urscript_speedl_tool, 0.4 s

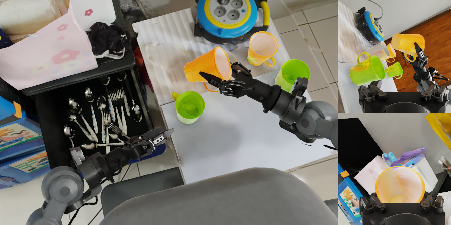R 98 776 355, -89 -2 46, 38 55 74, 82. L -7 816 196, 82 14 55, 33 -91 -26, 89. Camera 982, 0 96 28, 100 0 0

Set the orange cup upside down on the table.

speedl(in_tool([-0.006, -0.017, -0.129, -0.25, 0.66, 0.57]), a=5) # right
rq_move(51) # right
speedl(in_tool([-0.047, 0.084, 0.226, -0.64, -0.06, -0.43]), a=5) # left
rq_move(0) # left
